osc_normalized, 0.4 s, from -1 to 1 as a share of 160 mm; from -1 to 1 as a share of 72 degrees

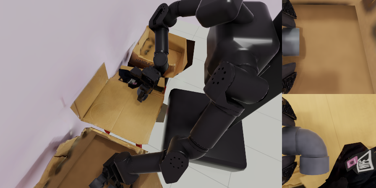R 319 19 107, 13 1 -99, -47 -88 -7, 58. L 391 573 -1, 3 45 -89, 90 -40 -17, 71. Camera 231 543 1031, 11 -51 -86, -98 -21 0

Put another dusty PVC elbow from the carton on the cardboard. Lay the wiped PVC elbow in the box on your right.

[-0.006, -0.085, 0.303, 0.000, 0.000, 0.000, 0.59, -0.010, -0.073, 0.363, -0.002, -0.001, -0.001, 0.28]
